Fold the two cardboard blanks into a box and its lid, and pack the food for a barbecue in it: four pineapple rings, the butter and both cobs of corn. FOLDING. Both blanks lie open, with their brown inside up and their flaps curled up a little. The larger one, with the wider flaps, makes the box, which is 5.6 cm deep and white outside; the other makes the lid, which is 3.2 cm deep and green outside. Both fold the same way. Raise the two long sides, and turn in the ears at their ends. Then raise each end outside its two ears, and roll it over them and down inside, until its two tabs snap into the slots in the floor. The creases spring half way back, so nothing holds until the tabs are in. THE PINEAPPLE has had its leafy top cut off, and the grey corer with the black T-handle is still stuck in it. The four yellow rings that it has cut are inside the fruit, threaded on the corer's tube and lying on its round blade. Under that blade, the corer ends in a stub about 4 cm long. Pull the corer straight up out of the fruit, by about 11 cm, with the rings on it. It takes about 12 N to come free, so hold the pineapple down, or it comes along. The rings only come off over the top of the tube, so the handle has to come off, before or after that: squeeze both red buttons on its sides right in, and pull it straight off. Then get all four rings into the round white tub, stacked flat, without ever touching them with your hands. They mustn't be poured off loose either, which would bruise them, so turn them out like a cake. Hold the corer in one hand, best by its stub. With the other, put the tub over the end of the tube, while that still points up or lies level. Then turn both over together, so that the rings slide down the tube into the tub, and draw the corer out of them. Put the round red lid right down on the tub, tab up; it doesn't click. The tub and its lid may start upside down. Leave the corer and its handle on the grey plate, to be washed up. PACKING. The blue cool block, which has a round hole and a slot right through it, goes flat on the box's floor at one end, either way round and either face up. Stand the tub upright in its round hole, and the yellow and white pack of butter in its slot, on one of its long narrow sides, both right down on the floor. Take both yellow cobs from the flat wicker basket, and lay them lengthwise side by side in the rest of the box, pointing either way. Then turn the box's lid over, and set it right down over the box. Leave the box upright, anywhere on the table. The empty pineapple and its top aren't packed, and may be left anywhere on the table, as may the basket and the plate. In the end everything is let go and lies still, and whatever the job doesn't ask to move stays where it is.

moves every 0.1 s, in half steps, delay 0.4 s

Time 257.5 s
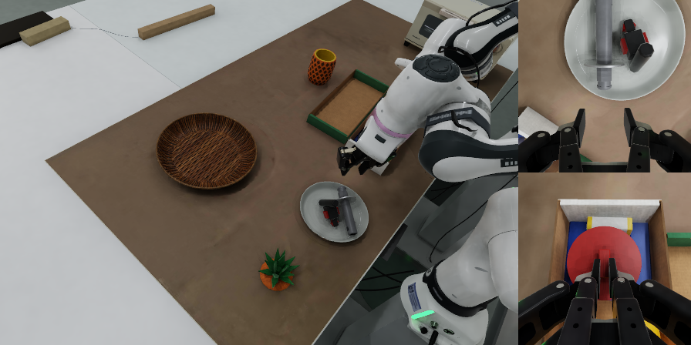C552 R616673431462577449420500560011e735556458 L578661382498599515401500486046e679558316

R475532496528506483490
R479530500517506489490
R484526506510504493490
R487526507504504496490
R487526504504504496490
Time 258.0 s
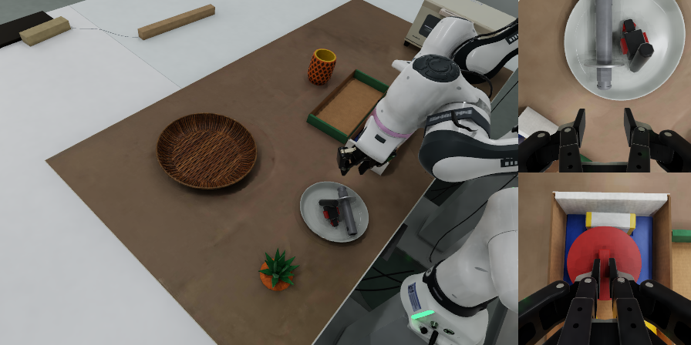C552 R616674430471588461419500559011e734556455 L578661382498599515401500486046e679558316

R489524502504502496490
R487524501504502496490
R487524501504502496490
R487524501504502496490
R489524500504502496490
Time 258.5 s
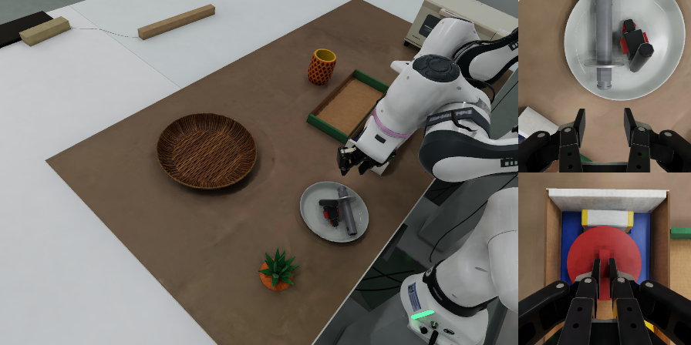C552 R615674430473590465420499560011e733557454 L578661382498599515401500486046e679558316

R490524498504502496490
R490522498504502496490
R489512497
R493510498
R496510501
R497510500
R497506500 L499504525508514488500
